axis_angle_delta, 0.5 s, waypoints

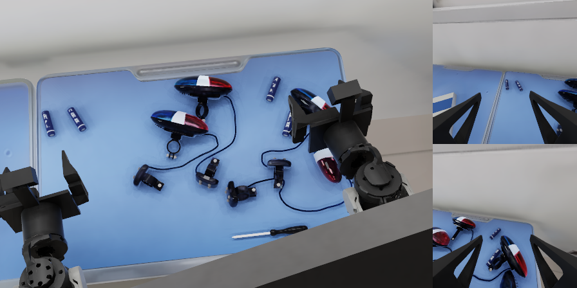R 439 -238 114, 93 1 -37, 0 -100 -3, 89. L 456 239 135, 94 -2 -33, -2 -100 -2, 89. Camera 150 37 964, 29 -9 -95, -31 -95 0

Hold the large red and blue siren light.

right position: -4.8 -0.5 -0.7; rotation: 0.80 0.58 -0.14 5.2; gripper: 5.8
left position: 0.0 -0.1 -0.2
